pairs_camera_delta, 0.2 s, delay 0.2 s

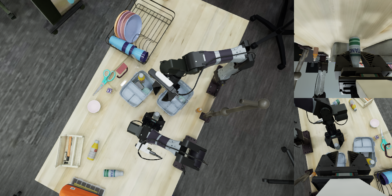R 63 -8 1002, -46 65 61, -75 -65 13, 36. L 55 108 1183, 30 -41 86, -89 -43 10, 39. Camera 1244, -1 -19 -98

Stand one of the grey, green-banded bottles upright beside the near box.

R: position x=+0 y=+0 z=+0 rotation rx=-0.1 ry=+0.0 rz=-0.1 grip=-1 | L: position x=-2 y=+0 z=+4 rotation rx=+0.3 ry=-0.6 rz=+0.1 grip=-39
